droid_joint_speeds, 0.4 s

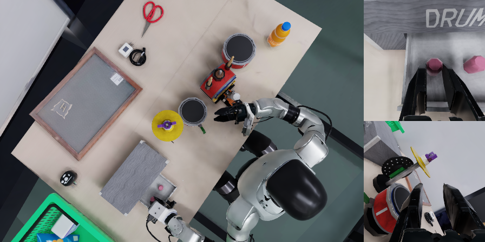R joints -6 -34 20 -12 -18 -34 14, 265 -19 171, 50 86 11, 38 -33 86, 28. L joints 41 44 35 -21 -50 36 -8, 182 362 39, 75 15 -65, 19 -98 -1, 18. Camera 257 149 1194, 7 -6 -100, -66 -75 0

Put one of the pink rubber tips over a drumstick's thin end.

[-0.43, 0.46, 0.33, 0.73, -0.23, -0.57, -0.30, 0.65, 0.25, -0.09, 0.35, -0.52, -0.24, -0.02, -0.16, 1.00]
